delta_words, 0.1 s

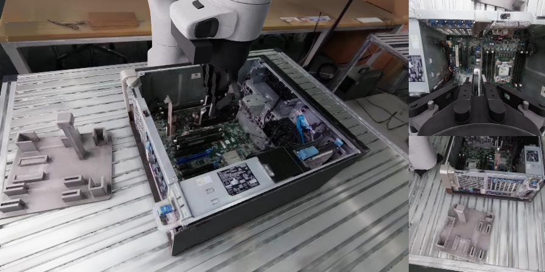R 58 279 326, 0 100 1, -42 -1 91, 15. Camera 492, 11 75 65, 99 -15 0

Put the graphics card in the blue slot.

R left 5 down 34 near 4 tipaway 0 close 15
